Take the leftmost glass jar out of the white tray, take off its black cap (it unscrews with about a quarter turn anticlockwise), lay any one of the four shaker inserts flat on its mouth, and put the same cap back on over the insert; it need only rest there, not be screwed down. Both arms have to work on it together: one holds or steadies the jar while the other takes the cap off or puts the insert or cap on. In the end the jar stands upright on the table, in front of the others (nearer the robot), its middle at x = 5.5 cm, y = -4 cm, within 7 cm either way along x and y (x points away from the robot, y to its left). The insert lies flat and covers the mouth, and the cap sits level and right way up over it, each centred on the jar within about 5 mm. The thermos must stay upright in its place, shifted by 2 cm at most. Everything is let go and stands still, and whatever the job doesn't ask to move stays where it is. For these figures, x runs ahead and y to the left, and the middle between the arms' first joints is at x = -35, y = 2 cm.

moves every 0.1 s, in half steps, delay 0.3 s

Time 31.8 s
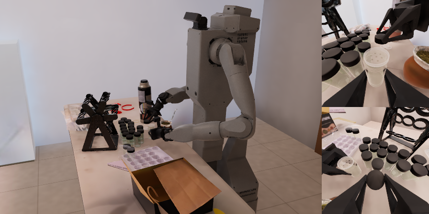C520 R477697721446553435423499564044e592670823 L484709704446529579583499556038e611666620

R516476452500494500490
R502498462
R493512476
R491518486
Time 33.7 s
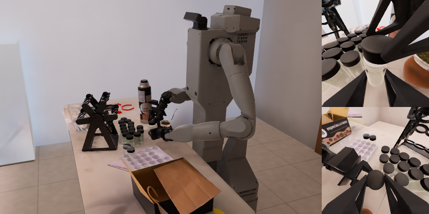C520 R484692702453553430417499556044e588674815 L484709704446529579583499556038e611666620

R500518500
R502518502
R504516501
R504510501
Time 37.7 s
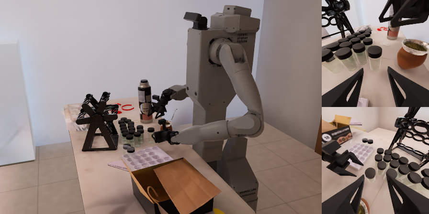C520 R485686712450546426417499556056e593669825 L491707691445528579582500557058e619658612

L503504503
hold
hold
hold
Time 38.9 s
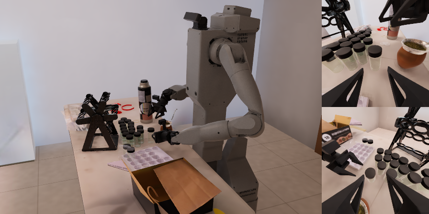C520 R485686712450546426417499556056e593669825 L492707690445528579582501557058e620659613

hold
hold
hold
hold
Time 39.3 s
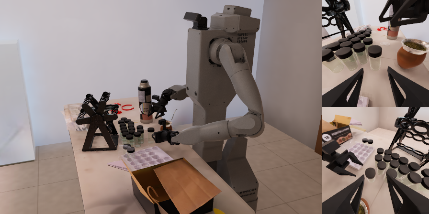C520 R485686712450546426417499556056e593669825 L492707690445528579582501557058e620659613

done
